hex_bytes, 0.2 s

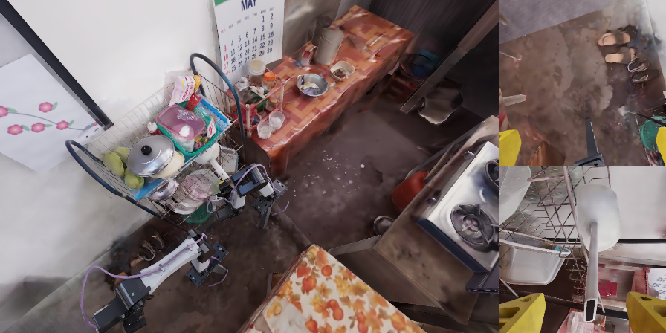R -147 1258 472, -46 29 84, -11 -96 27, 57. L -416 978 -82, -40 89 -20, -49 -2 87, 94. Camera 1080, 0 90 43, 100 0 0

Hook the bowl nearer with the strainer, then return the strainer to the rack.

7867C380C7D27EC7866647F88038037FA7FB806000
